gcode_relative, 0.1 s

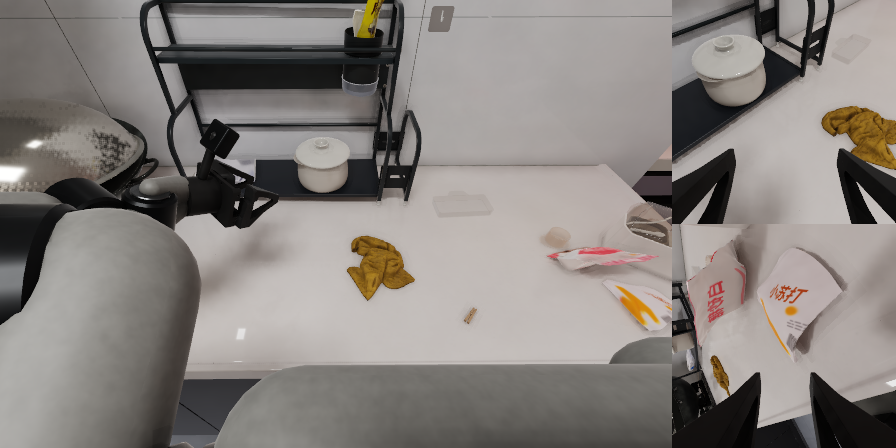R 281 -592 75, 63 48 -61, -49 -37 -79, 33. L 473 191 210, 64 -63 -44, -70 -72 0, 70. Base. Camera 62 58 550, 69 0 -72, 0 -100 0

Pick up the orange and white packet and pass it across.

T1 G91 G1 X0.9 Y-0.3 Z-2.3 A-0.3 B0.1 C-0.1 S32.1
T2 G91 G1 X0.0 Y0.0 Z0.0 A0.0 B0.0 C0.0 S70.3
